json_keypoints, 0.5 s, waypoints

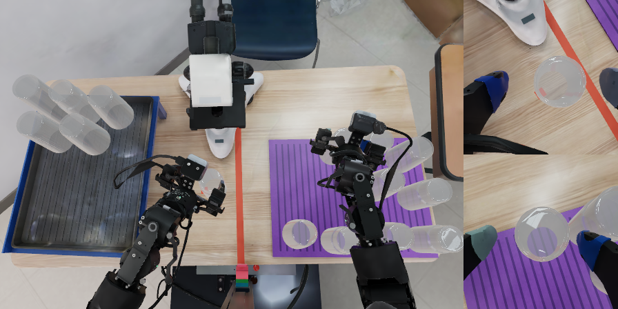R 392 -261 164, 66 -23 -71, -32 -95 1, 79. L 298 82 173, 63 -31 -71, -46 -89 -1, 81. Camera 141 -13 868, 29 4 -96, 0 -100 -5
{"right": {"points": [312.8, -233.3, 249.4, 407.9, -213.7, 163.3, 376.8, -307.4, 164.2]}, "left": {"points": [222.9, 120.0, 258.7, 275.2, 37.1, 172.8, 321.5, 127.4, 173.8]}}

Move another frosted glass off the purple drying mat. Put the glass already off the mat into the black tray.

{"right": {"points": [318.4, -236.0, 250.1, 415.6, -220.9, 165.1, 378.3, -313.6, 164.8]}, "left": {"points": [220.1, 113.9, 253.6, 271.2, 30.4, 167.2, 318.6, 121.5, 168.3]}}
